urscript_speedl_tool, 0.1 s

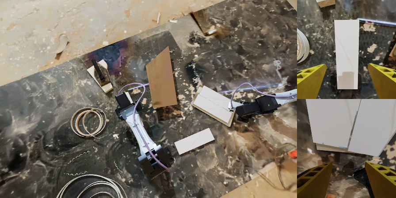R 583 956 175, 2 100 -2, 31 2 95, 71. L -122 907 193, -14 95 29, 90 0 44, 94. Camera 1023, 0 96 27, 100 0 0

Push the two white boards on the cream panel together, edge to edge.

speedl(in_tool([-0.031, -0.008, 0.099, -0.01, -0.03, 0.15]), a=5) # right
rq_move(65) # right
speedl(in_tool([0.000, 0.000, 0.000, 0.00, 0.00, 0.00]), a=5) # left
rq_move(0) # left
